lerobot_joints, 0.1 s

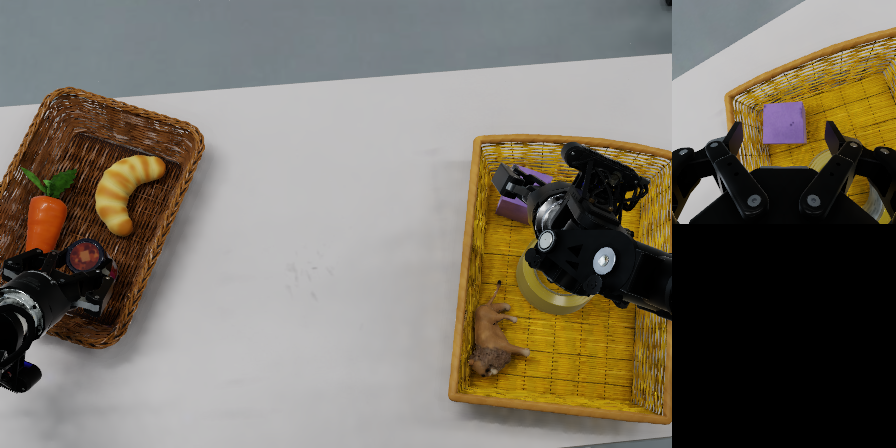R joints 93 -18 -43 71 -2 -17 -24, 531 -250 118, 62 -11 -78, -42 -89 -21, 86. L joints -42 48 -19 -59 -72 10 20, 482 366 72, 64 -30 -71, 43 90 1, 53. Camera 99 56 1167, 35 -2 -94, -7 -100 0
{"right_j1.pos": 92.7, "right_j2.pos": -17.7, "right_j3.pos": -43.4, "right_j4.pos": 71.3, "right_j5.pos": -1.7, "right_j6.pos": -17.3, "right_j7.pos": -23.9, "right_grip.pos": 99, "left_j1.pos": -42.3, "left_j2.pos": 48.4, "left_j3.pos": -19.2, "left_j4.pos": -58.6, "left_j5.pos": -72.4, "left_j6.pos": 10.4, "left_j7.pos": 19.9, "left_grip.pos": 60}

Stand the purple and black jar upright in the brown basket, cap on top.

{"right_j1.pos": 92.7, "right_j2.pos": -17.7, "right_j3.pos": -43.4, "right_j4.pos": 71.3, "right_j5.pos": -1.7, "right_j6.pos": -17.3, "right_j7.pos": -24.0, "right_grip.pos": 100, "left_j1.pos": -42.3, "left_j2.pos": 48.4, "left_j3.pos": -19.2, "left_j4.pos": -58.6, "left_j5.pos": -72.4, "left_j6.pos": 10.4, "left_j7.pos": 19.9, "left_grip.pos": 21}
